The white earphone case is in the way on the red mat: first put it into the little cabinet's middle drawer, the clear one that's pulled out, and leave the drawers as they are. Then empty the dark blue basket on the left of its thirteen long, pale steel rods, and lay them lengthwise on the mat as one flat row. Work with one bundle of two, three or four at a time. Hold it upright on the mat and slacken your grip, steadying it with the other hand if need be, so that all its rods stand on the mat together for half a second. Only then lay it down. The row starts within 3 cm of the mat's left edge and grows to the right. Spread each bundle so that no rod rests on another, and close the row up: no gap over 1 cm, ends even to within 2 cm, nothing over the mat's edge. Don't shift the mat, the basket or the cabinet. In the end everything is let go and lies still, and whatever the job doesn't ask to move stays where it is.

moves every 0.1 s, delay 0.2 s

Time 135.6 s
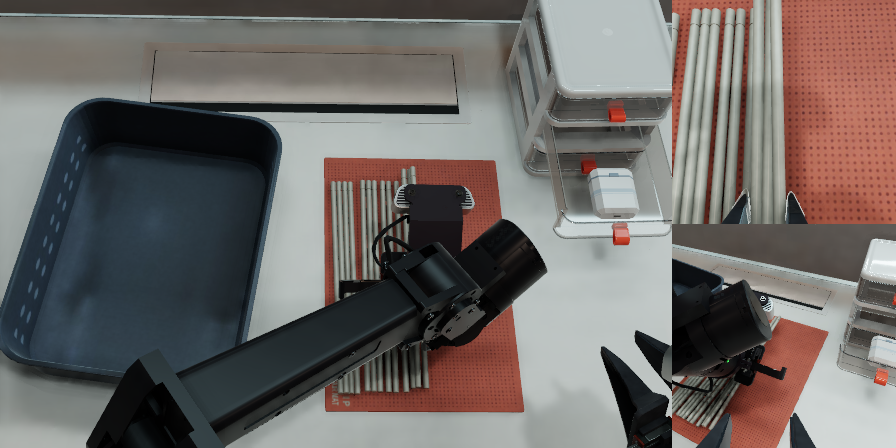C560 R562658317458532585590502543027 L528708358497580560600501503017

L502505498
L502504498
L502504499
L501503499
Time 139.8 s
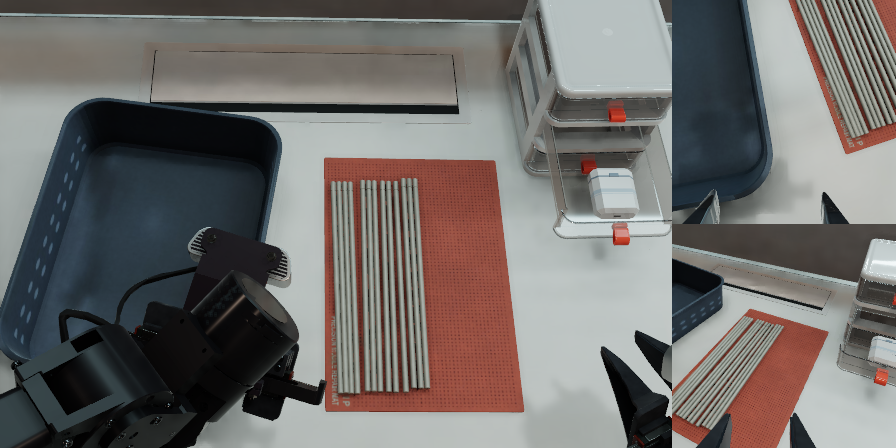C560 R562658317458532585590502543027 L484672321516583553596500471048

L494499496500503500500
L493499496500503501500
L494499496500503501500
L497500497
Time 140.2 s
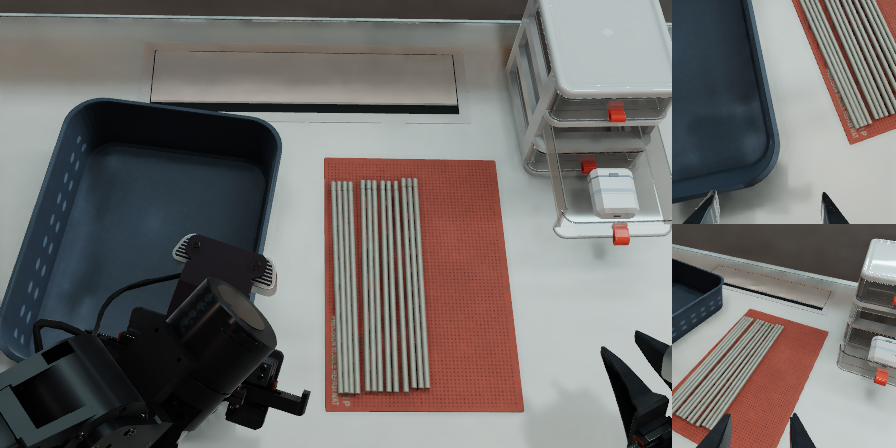C560 R562658317458532585590502543027 L482671320517583553595500469048

L499501498
hold
hold
hold
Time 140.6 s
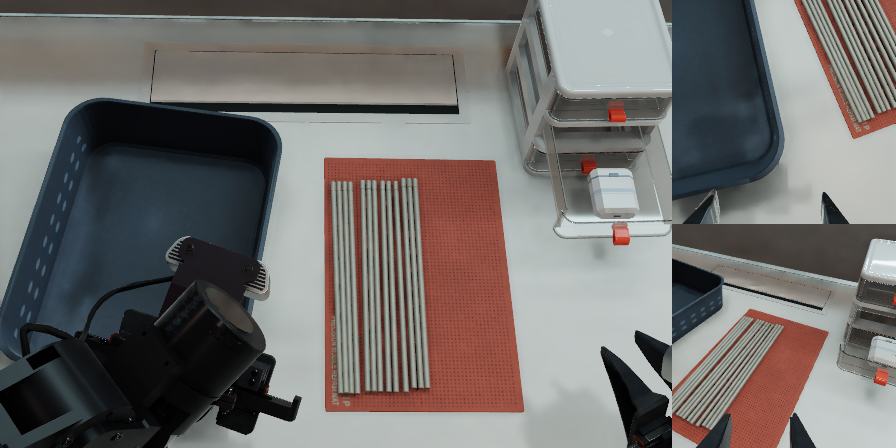C560 R562658317458532585590502543027 L481671319518583552595500468048

hold
hold
R493506504496502499473
R486512509491503498473
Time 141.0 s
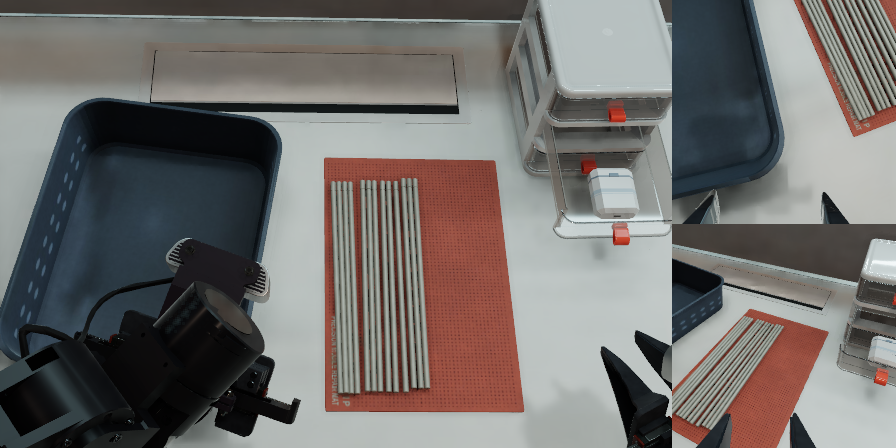C560 R562658317458532585590502543027 L481671319518583552594500467048

R483519515486506496485
R482522518483509495500
R489516513487508496500
R489516512487508497500
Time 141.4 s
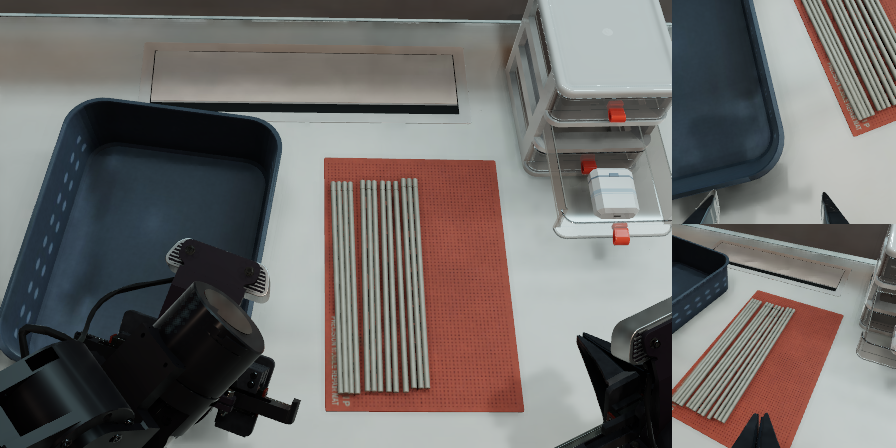C560 R554663321460545580590504543000 L481671319518583552594500467048

R483519514485508496500
R486517511488506497500
R488517511487507496500
R483518514485507496500
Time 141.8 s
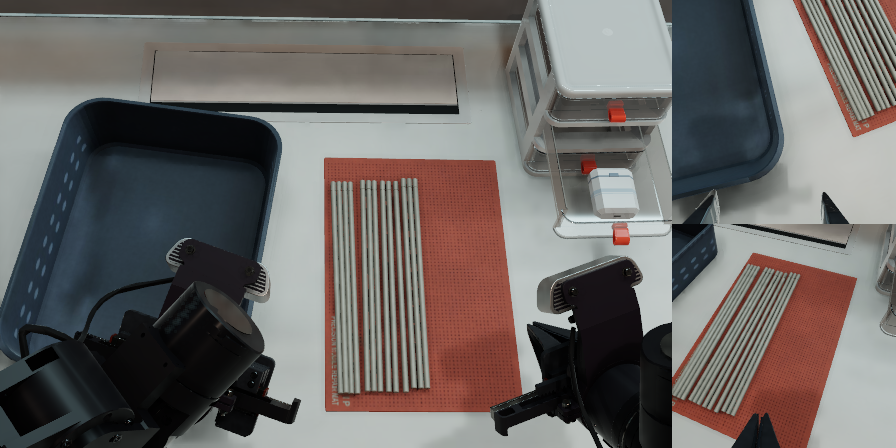C560 R547670325468561573593506536000 L481671319518583552594500467048

R486516511488506497500
R487518510487507496500
R483519513485507496500
R486516510488505496500
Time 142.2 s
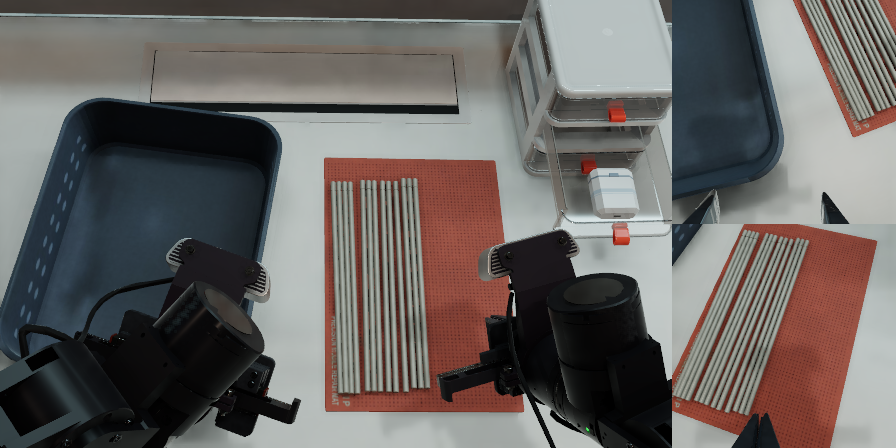C560 R540676330474573563595508530000 L481671319518583552594500467048

R487517508487506496500
R482518512485506496500
R486516509488505496500
R487518507486506495500
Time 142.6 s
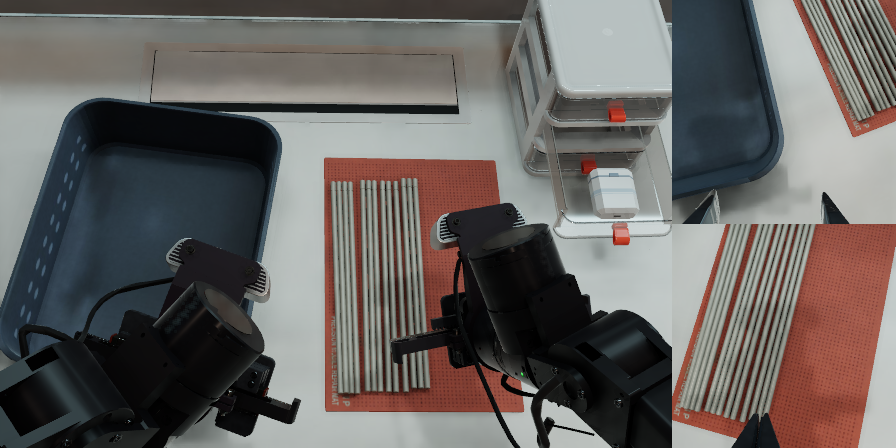C560 R532683335481584551597508523000 L481671319518583552594500467048

R483519510484506495500
R487517507487505496500
R488517505486505495500
R483518509484506495500
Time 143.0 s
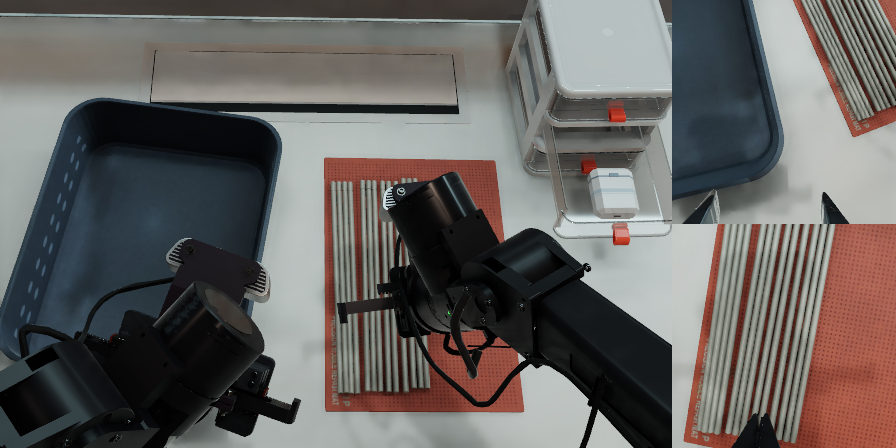C560 R525689340488592537598507516000 L481671319518583552594500467048

R487517506487504496500
R490516502486504496500
R489512504487504496500
R489514505488504496500
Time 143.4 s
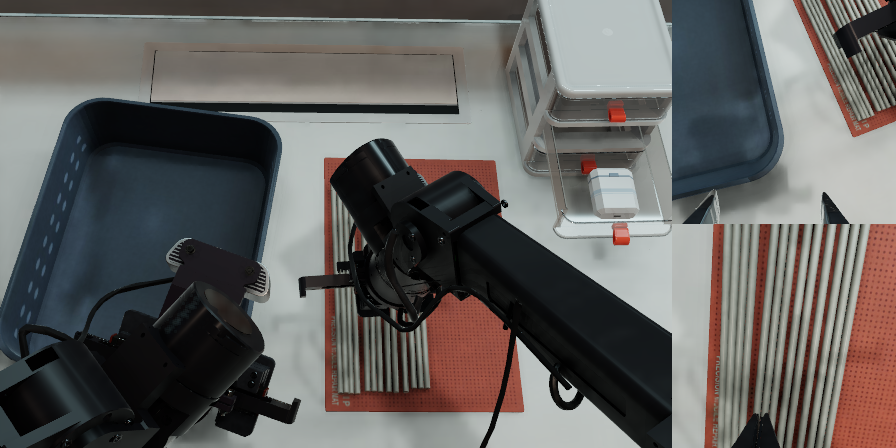C560 R518696344493597522599505510000 L481671319518583552594500467048

R494511499489503496500
R496507499491502496500
R497506499492502496500
R498506498493502497500
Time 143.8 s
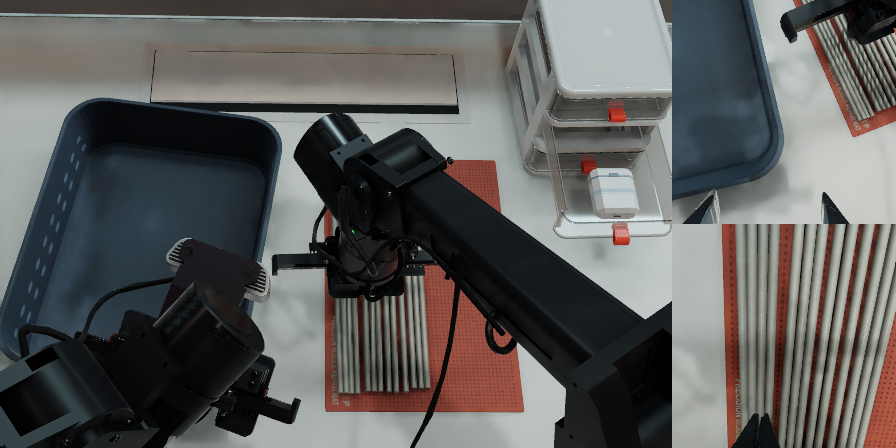C560 R513700348497599510600503505000 L481671319518583552594500467048

R499505497494502497500
R499504498495501497500
R499504498495501497500
R499504497494501497500
